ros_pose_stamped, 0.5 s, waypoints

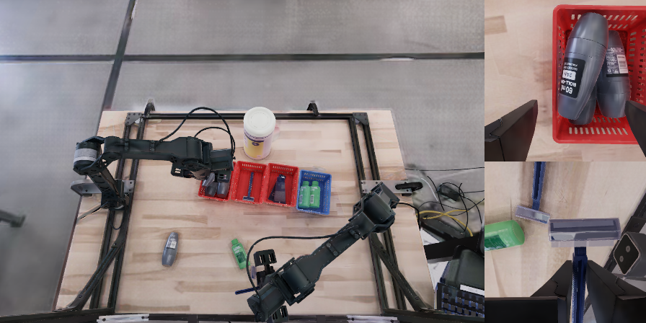R -285 -39 106, -5 34 -94, -98 -19 -1, 9. L 66 139 125, 19 -3 -98, -15 -99 0, 64. Camera -302 3 1050, 41 1 -91, 0 -100 -1
right_pose: {position: {x: -0.2852, y: -0.0389, z: 0.1056}, orientation: {x: -0.759, y: 0.627, z: 0.130, w: 0.116}}
right_gripper: {position: 0.0091}
left_pose: {position: {x: 0.0660, y: 0.1395, z: 0.1246}, orientation: {x: 0.993, y: -0.074, z: 0.095, w: 0.006}}
left_gripper: {position: 0.0636}

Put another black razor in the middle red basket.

right_pose: {position: {x: -0.2853, y: -0.0389, z: 0.1056}, orientation: {x: -0.760, y: 0.626, z: 0.130, w: 0.115}}
right_gripper: {position: 0.0000}
left_pose: {position: {x: -0.0799, y: 0.1831, z: 0.0960}, orientation: {x: 0.998, y: -0.053, z: 0.035, w: 0.018}}
left_gripper: {position: 0.0640}
